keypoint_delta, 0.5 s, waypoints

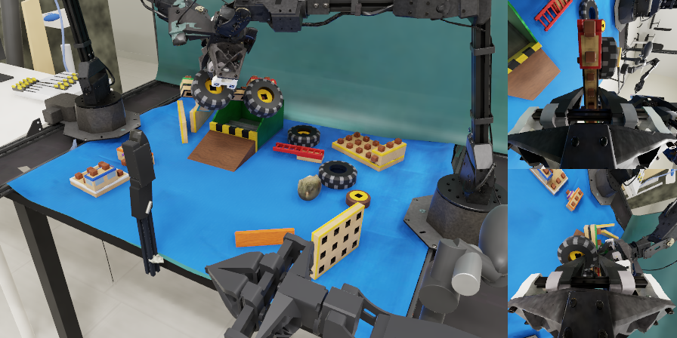R -83 291 891, -35 75 56, -6 -62 78, 25. L -53 356 947, 39 64 -66, 33 -76 -55, 31. Camera 546, 0 51 86, 100 0 0

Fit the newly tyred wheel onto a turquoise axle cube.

R495504502498486519502516480 L500500500489524517510477483
